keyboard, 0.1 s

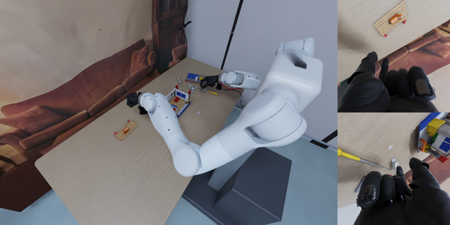R 263 753 935, -87 44 -23, 7 -36 -93, 32, tips 5 -129 190, 5 -169 193, -6 -136 119, 4 -135 105, 26 -135 103. L -198 672 647, 2 95 31, -84 -16 52, 29, tips 15 134 191, 18 173 189, -2 143 106, 14 142 90, 40 133 86. Camera 843, 0 75 67, 100 0 0

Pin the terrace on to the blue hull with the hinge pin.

R> d6 w2 i1 e2 x2 L> a6 f6 s2 z3
